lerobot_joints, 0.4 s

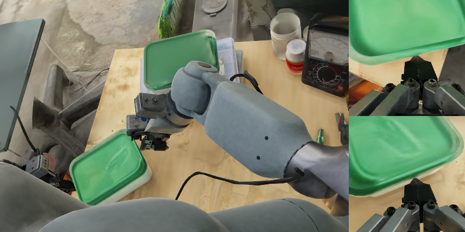R joints -32 54 -33 94 2 -15 -55, 332 50 42, -11 66 -74, 96 27 9, 0. L joints -8 -7 99 -113 -44 2 20, 220 203 38, 10 -62 -78, -92 -36 17, 0. Camera 12 -348 830, 43 35 -83, 16 -94 -31
{"right_j1.pos": -31.9, "right_j2.pos": 53.7, "right_j3.pos": -32.8, "right_j4.pos": 94.4, "right_j5.pos": 2.3, "right_j6.pos": -14.6, "right_j7.pos": -54.8, "right_grip.pos": 0, "left_j1.pos": -8.3, "left_j2.pos": -7.3, "left_j3.pos": 99.5, "left_j4.pos": -112.7, "left_j5.pos": -43.7, "left_j6.pos": 2.2, "left_j7.pos": 20.1, "left_grip.pos": 0}

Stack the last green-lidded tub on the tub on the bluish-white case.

{"right_j1.pos": -31.4, "right_j2.pos": 52.9, "right_j3.pos": -30.9, "right_j4.pos": 100.0, "right_j5.pos": 3.1, "right_j6.pos": -18.8, "right_j7.pos": -57.7, "right_grip.pos": 0, "left_j1.pos": -12.2, "left_j2.pos": -2.3, "left_j3.pos": 96.9, "left_j4.pos": -117.6, "left_j5.pos": -43.5, "left_j6.pos": 5.8, "left_j7.pos": 25.2, "left_grip.pos": 0}
